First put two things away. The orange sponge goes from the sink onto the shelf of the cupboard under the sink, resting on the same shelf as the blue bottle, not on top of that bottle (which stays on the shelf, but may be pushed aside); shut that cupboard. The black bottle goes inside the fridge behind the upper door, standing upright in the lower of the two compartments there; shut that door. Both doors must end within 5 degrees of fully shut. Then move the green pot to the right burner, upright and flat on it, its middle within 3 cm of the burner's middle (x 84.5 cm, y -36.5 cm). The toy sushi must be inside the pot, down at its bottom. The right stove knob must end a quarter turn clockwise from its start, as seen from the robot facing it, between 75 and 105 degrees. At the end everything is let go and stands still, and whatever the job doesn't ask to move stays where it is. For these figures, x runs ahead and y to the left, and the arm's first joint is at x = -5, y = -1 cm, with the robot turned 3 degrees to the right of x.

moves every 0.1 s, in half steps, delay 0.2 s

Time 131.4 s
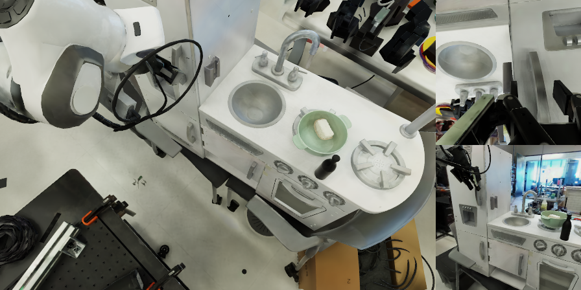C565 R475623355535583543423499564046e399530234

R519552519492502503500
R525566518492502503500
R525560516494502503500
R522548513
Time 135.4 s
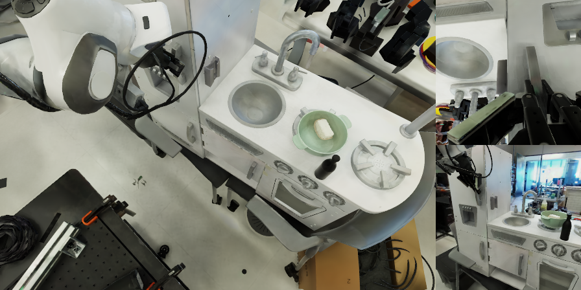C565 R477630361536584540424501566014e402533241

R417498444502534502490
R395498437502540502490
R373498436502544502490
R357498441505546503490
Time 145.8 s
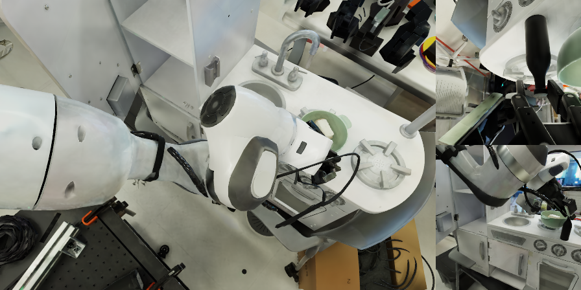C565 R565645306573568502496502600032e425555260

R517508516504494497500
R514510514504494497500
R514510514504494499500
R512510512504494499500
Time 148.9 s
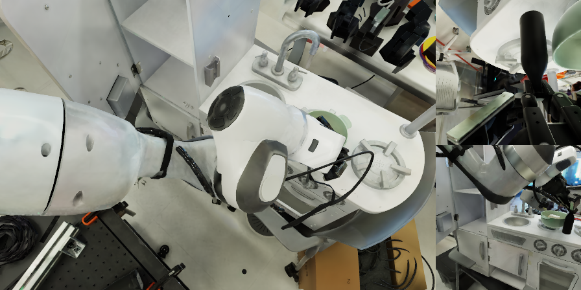C565 R569640308575566507492499600015e427556259

R486494490497504505490
R489494494
R493496495
R497500496
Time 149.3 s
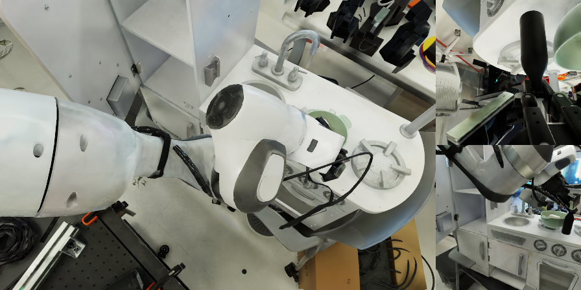C565 R567639307574567506493499600015e426555259

hold
R504504499
R504502499
R504500501
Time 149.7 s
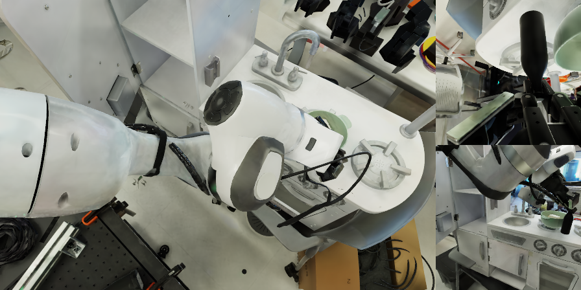C565 R566639306573568505494500600015e425553258

R504500501
R504500501
R504500501
R504500501
R504500501
R482496489500498498490
R460494478499494496490
R424494477502490498490
R392494482504488501490
R366498508505486509490
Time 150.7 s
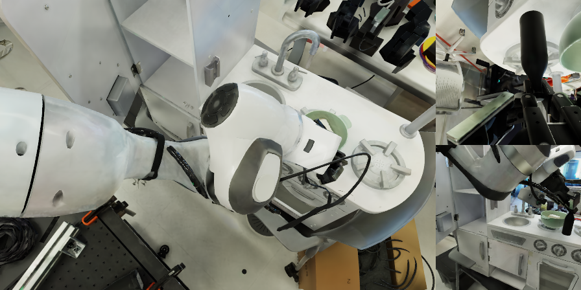C565 R565638304575567504492503600015e423552258

R349502533506484513490
R344508566507482519490
R345514586505480521490
R350518594502480524490
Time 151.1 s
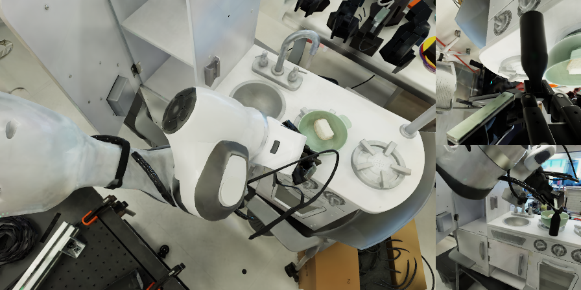C565 R549638306573568508485505599015e414546258

R353518597498480525490
R357516599498480525490
R359514600498480525490
R359518598498478525490
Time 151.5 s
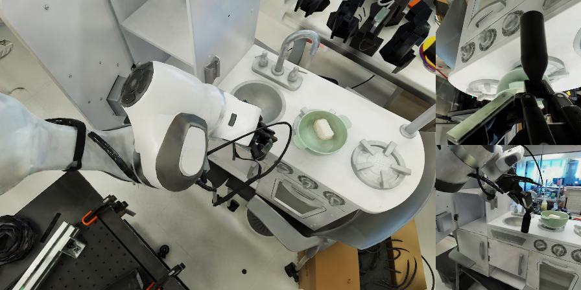C565 R528642322564575515475503597015e407541254

R361526596496474525490
R364538589495468523490
R367550583495460521490
R372560576495454519490
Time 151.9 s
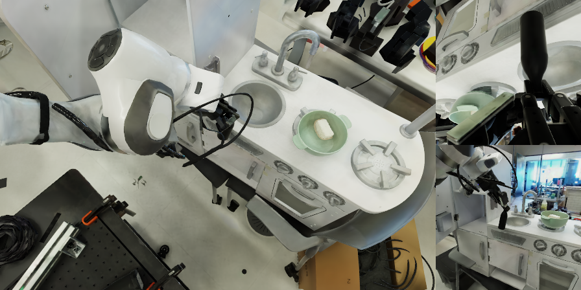C565 R508646338554582520463502593015e404539253

R376568574494448517490
R388564578502444510490
R401558584509442503490
R427544592521442491490
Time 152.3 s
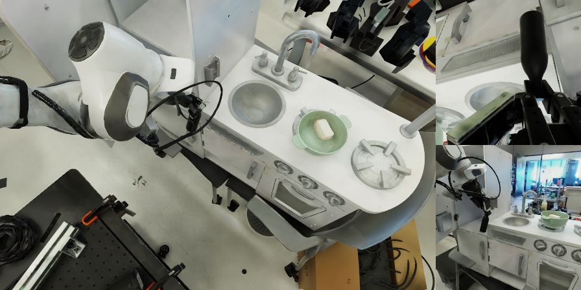C565 R487655351541587527441503581015e405540254

R446532597532442483490
R469520600541444476490
R483512600544448473490
R500512595539458476490
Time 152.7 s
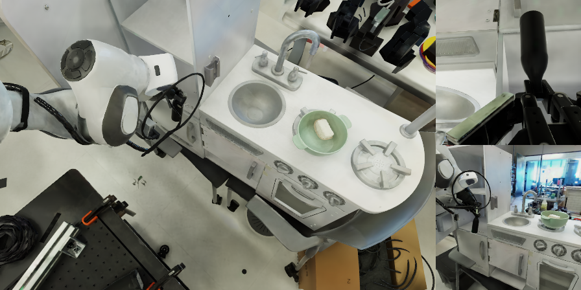C565 R474660365533583545419500559015e408544258

R513510597532468481490
R525510595523480488490
R531510594517490493490
R531510582514494496490
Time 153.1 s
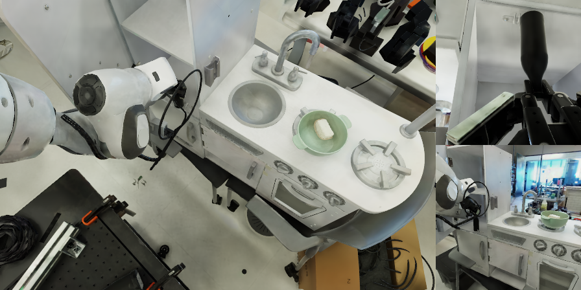C565 R472663376530571564409502541015e414552264

R527512573510496497490
R523516555508498499490
R520516541506498499490
R517516530
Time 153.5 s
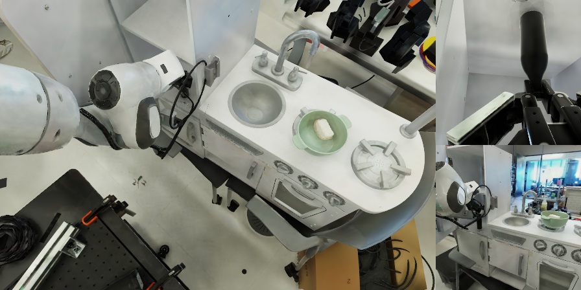C565 R475665386530568567408502538015e418559269

R516512524
R513506518
R510502515
R508500513
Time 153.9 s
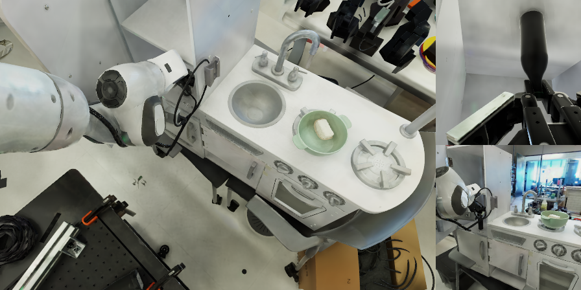C565 R476667389530567568408502538015e420563271

R506500511
R506500511
R505500509
R505500505
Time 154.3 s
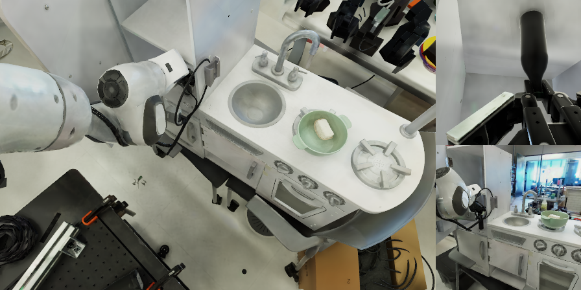C565 R476668390530567568408502538015e420564271

R503500504
hold
hold
hold
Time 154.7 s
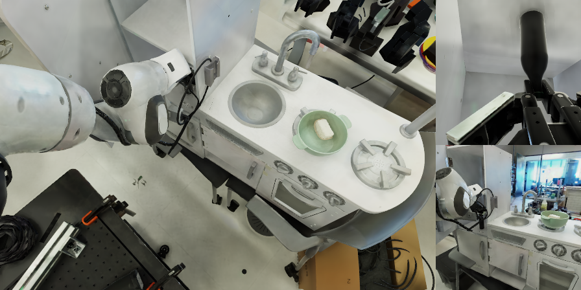C565 R477668391529566569407502538015e421565271

hold
R498500498500500500526
R498500498500500500526
R498500498500500500525
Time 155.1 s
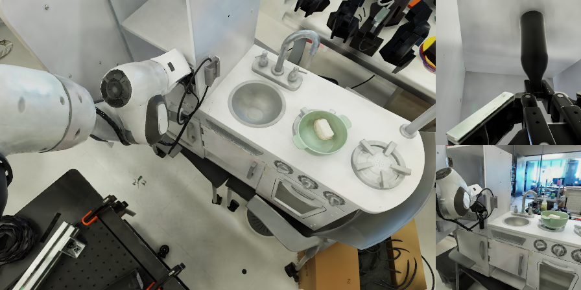C565 R477668391529566569407502538015e421565271

R498500498500500500516
R498500498500500500508
R498498498
R498498498
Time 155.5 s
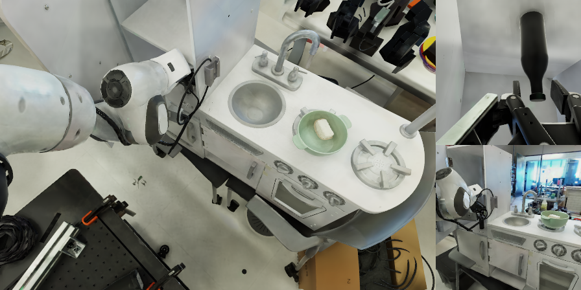C565 R477668391529566569407502538040e421565271

R500498498
R500498498
R498498498
R500498498
R500498498
R500498498
R500498498
R500498498
R500498498
R494490489
R491480479
R484468460498502502500
R479460441494504503500
R474460409485514510500
R472464383476522516500
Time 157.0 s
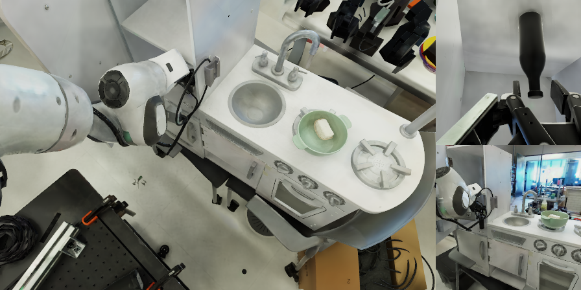C565 R476666389529566569407501538040e420562269

R468480353461534526500
R464488331451544534500
R455488321449548536500
R444484320451548538500
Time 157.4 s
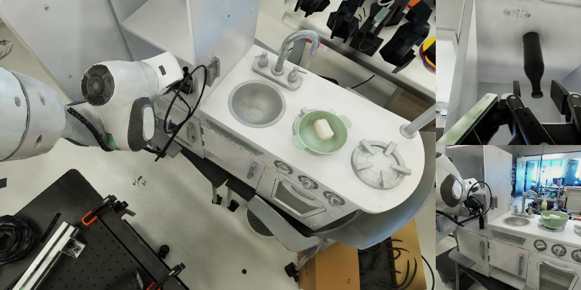C565 R474663375530576558411500545040e416551262

R426470331460542532460
R413458343469534525460
R395436358484526515463
R383420368493520509472
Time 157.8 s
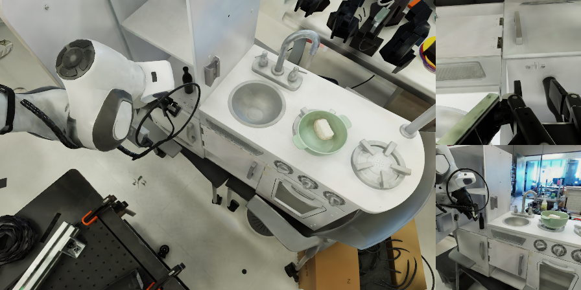C565 R469661352527591533422501562033e407538248

R377406369499514504482
R377400369502512500491
R378396375504510497500
R379396383503510495500
